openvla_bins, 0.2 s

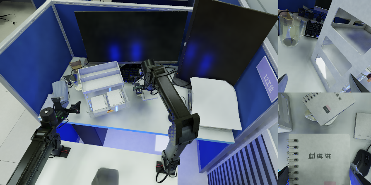R 50 -15 911, -7 24 97, 98 -17 11, 81. L -383 60 978, 32 -59 74, 90 -5 -42, 89. Camera 929, 0 -62 -78

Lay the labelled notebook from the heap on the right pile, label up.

90 122 111 128 120 116 202 128 128 128 128 128 128 255
